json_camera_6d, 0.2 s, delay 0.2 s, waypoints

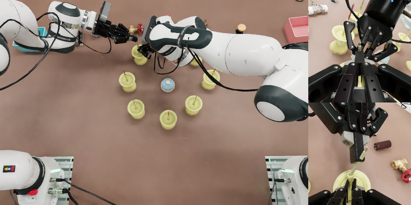R -63 -247 1099, -65 6 76, 26 -92 30, 8. L -87 -281 1047, 93 26 27, -2 75 -66, 3. Camera 1051, -4 -32 -95
{"right": {"position": [-0.063, -0.247, 1.099], "rotation": [-0.712, -0.392, -0.583, 0.262, -0.918, 0.298], "gripper": 0.008}, "left": {"position": [-0.087, -0.281, 1.047], "rotation": [0.379, -0.603, -0.702, -0.022, 0.752, -0.659], "gripper": 0.003}}

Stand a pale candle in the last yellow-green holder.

{"right": {"position": [-0.063, -0.245, 1.102], "rotation": [-0.706, -0.398, -0.586, 0.267, -0.916, 0.300], "gripper": 0.000}, "left": {"position": [-0.086, -0.278, 1.050], "rotation": [0.381, -0.538, -0.752, -0.021, 0.808, -0.589], "gripper": 0.000}}
